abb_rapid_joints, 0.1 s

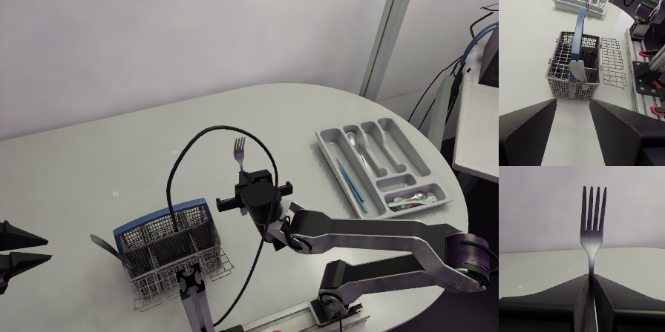R joints 48 53 24 10 45 18, 282 -171 245, 97 1 -23, 0 -100 -6, 6. L joints 25 84 71 -92 46 107, 234 251 248, 14 -71 -69, -98 -20 1, 39. Camera -213 -5 867, 62 -23 -75, -34 -94 0
T_ROB_R: MoveAbsJ [48.4,52.9,24.4,9.8,45.2,17.7], vmax, fine, tool0;
T_ROB_R: g_MoveTo 5.7;
T_ROB_L: MoveAbsJ [24.6,83.7,71.5,-92.1,45.5,106.8], vmax, fine, tool0;
T_ROB_L: g_MoveTo 39.1;

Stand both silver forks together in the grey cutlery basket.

T_ROB_R: MoveAbsJ [58.9,58.3,24.3,17.7,53.9,18.8], vmax, fine, tool0;
T_ROB_R: g_MoveTo 0.0;
T_ROB_L: g_MoveTo 40.5;
